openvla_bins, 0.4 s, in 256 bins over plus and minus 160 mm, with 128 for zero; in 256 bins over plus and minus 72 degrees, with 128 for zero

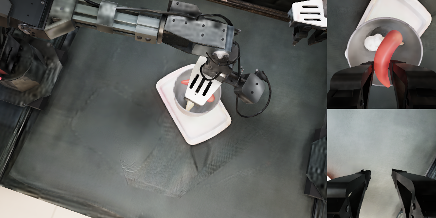R 346 -169 628, 0 24 97, 100 4 -1, 30. L 89 -59 626, 0 24 97, -49 85 -21, 19. Camera 734, 0 -24 -97

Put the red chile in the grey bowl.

128 128 128 128 128 128 125 129 138 167 128 128 128 0
